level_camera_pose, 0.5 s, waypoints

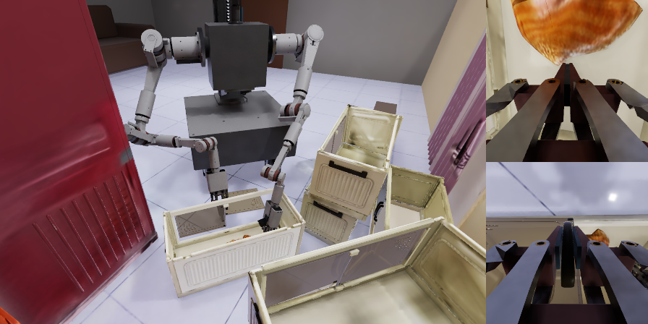R -96 783 750, 11 94 -33, 95 0 30, 12. L 98 881 661, -17 96 -23, -35 16 92, 0. Camera 906, 0 56 83, 100 0 0
R476696437511594467595500530012 L524720415483596477465516592000

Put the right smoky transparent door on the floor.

R475691440510594467596500530000 L525721416483596478465515592000
